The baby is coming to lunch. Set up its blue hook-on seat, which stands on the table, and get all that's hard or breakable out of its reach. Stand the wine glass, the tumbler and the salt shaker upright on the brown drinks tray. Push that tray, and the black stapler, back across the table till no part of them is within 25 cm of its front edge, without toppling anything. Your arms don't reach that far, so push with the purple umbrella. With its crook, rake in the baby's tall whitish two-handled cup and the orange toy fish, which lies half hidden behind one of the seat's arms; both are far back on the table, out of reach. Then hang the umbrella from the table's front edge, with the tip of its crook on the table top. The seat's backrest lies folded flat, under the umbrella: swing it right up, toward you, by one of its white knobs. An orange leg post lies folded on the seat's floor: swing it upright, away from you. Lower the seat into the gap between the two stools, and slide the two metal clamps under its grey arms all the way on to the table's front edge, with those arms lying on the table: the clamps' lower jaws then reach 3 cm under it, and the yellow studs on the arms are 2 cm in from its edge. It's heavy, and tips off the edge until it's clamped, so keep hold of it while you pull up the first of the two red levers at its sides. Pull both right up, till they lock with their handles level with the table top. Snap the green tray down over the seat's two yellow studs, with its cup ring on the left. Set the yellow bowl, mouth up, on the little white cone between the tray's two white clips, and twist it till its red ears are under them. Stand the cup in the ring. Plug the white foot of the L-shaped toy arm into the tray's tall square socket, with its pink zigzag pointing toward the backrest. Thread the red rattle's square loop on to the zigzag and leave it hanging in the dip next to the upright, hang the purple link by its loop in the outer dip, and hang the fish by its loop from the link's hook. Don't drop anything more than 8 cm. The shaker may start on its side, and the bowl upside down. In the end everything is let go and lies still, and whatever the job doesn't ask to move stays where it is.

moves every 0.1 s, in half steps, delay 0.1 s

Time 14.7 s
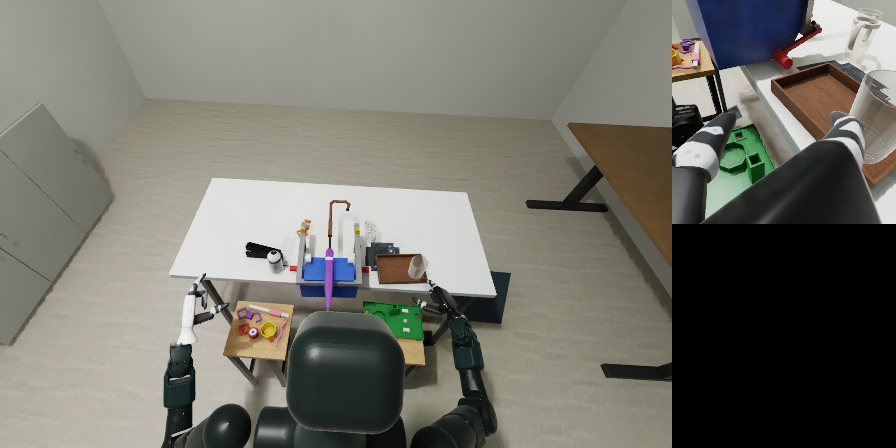C552 R581767376420535548549492587072e605757274 L411719351575470558434468568099e399766251

R471522456495480484500
R461526448495474480500
R467520458497478484500
R469520460497480484500
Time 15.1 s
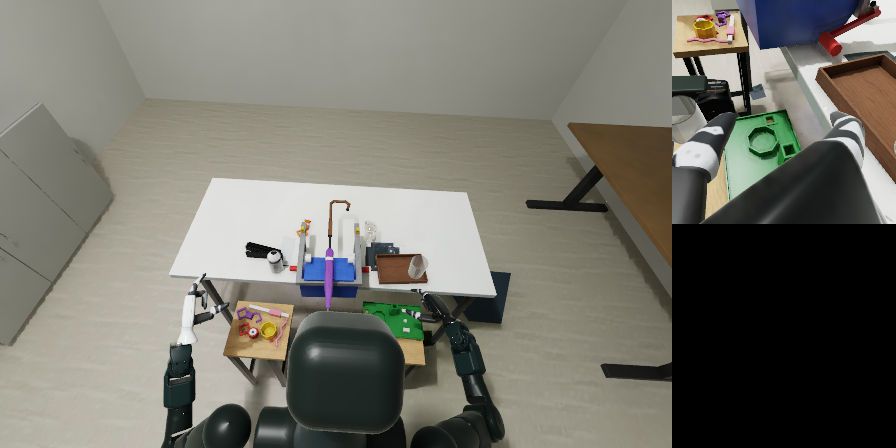C552 R573771368418545534534491594072e608756271 L411719351575470558434468568099e399766251

R463528454495476480500
R467522462497480484500
R467520462497478484500
R459526455495472480500
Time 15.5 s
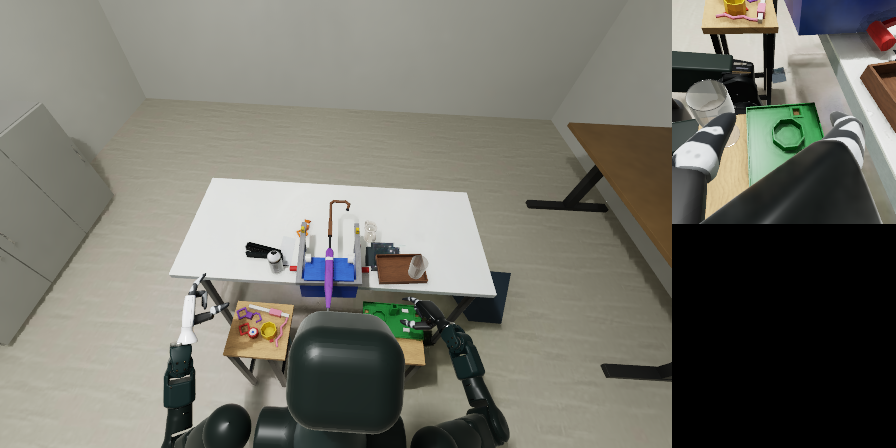C552 R567776360420555522520491598072e609755269 L411719351575470558434468568099e399766251

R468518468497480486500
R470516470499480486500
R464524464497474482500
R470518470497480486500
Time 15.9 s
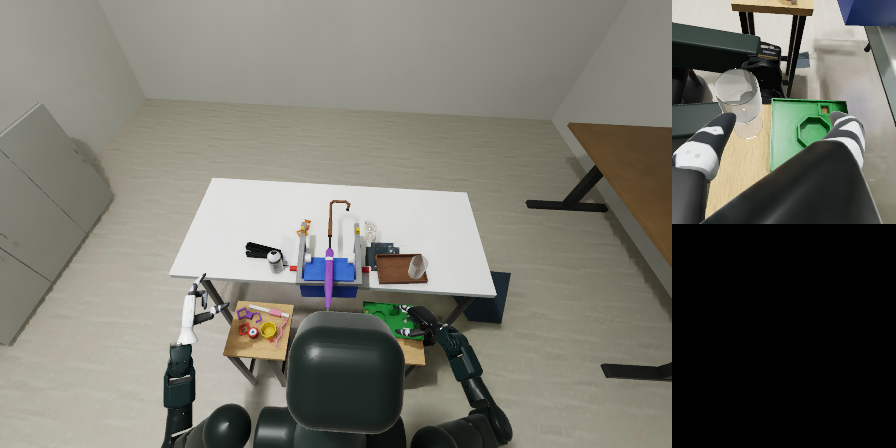C552 R561781353424565507504493600072e611754269 L411719351575470558434468568099e399766251

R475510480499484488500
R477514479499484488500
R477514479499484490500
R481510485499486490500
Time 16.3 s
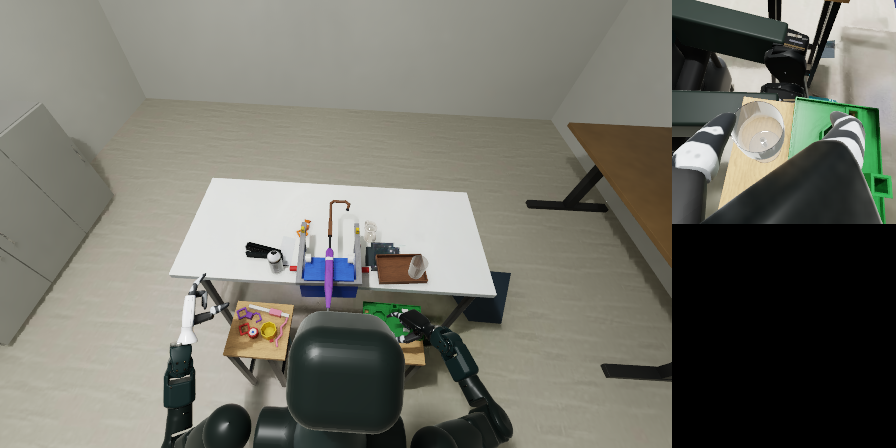C552 R556785348429571498493496600072e611753270 L411719351575470558434468568099e399766251

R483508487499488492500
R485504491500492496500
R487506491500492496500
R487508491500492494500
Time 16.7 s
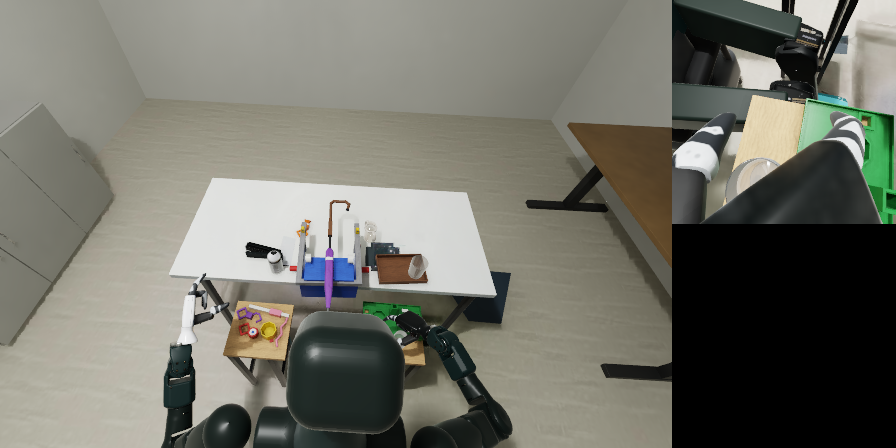C552 R553787345433574493487498599072e611753271 L411719351575470558434468568099e399766251

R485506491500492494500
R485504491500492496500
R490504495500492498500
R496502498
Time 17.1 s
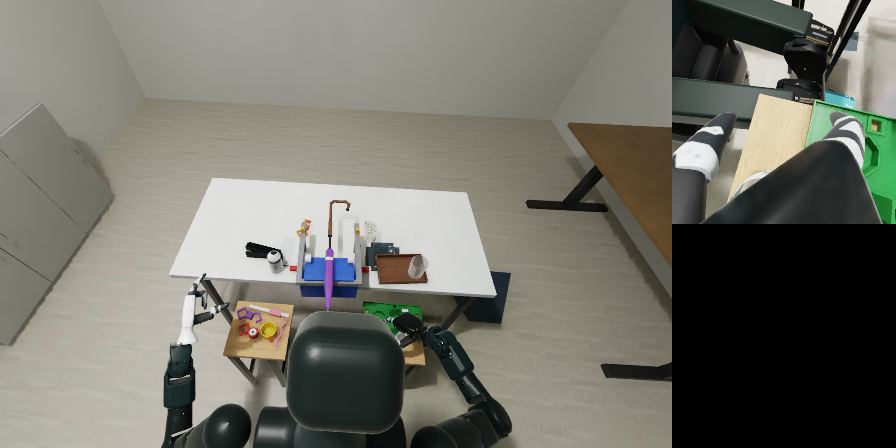C552 R551788343435576489482499598072e611752272 L411719351575470558434468568099e399766251

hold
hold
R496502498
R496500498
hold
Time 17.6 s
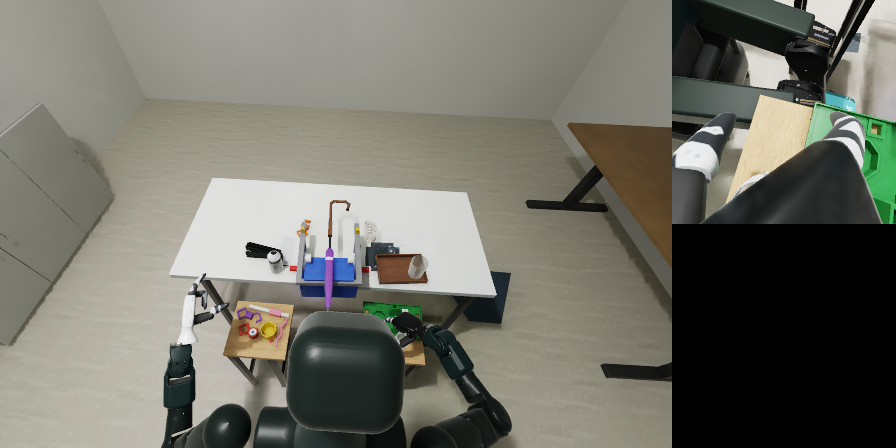C552 R551787343436576488481499598072e611752272 L411719351575470558434468568099e399766251

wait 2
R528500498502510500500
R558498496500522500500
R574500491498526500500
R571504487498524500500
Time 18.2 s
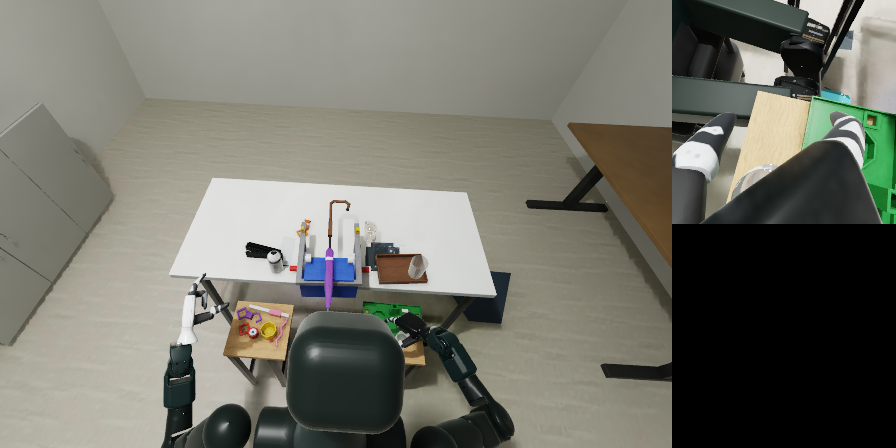C552 R555787344435576493487497599072e612752269 L411719351575470558434468568099e399766251

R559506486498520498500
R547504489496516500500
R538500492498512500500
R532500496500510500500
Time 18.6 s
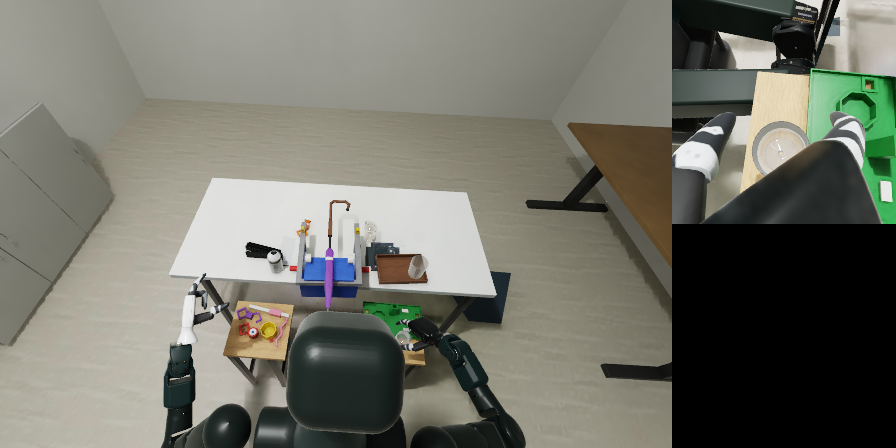C552 R565787342435576500498498600072e615750263 L411719351575470558434468568099e399766251

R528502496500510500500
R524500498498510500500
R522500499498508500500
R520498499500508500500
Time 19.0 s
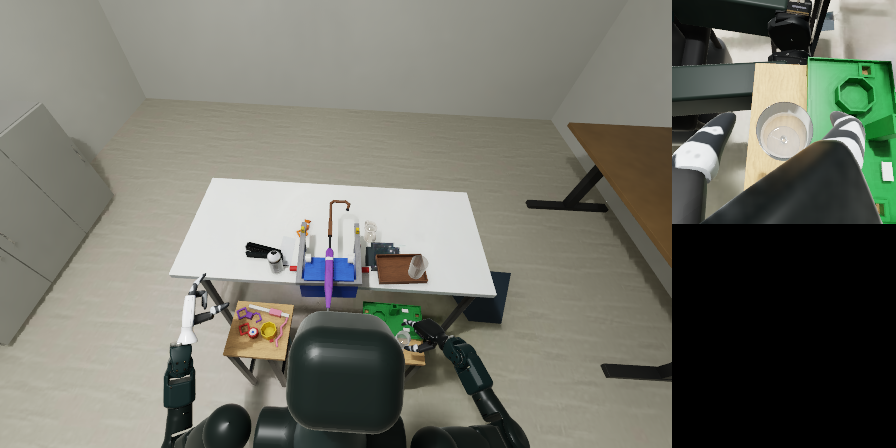C552 R569787341435576503502499600072e617749260 L411719351575470558434468568099e399766251

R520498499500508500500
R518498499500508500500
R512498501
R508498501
